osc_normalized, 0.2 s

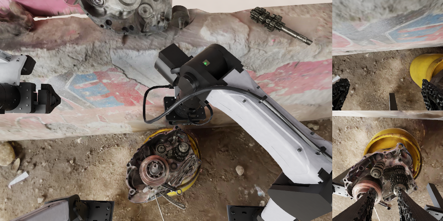R 259 -15 227, 0 19 -98, 14 -97 -18, 32. L 274 346 312, 44 -1 -90, 0 -100 1, 94. Camera 57 3 705, 44 3 -90, 3 -100 -2

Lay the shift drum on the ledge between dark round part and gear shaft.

[-0.052, 0.079, -0.097, -0.028, 0.094, -0.022, 0.33, 0.000, 0.000, 0.000, 0.000, 0.000, 0.000, -1.00]
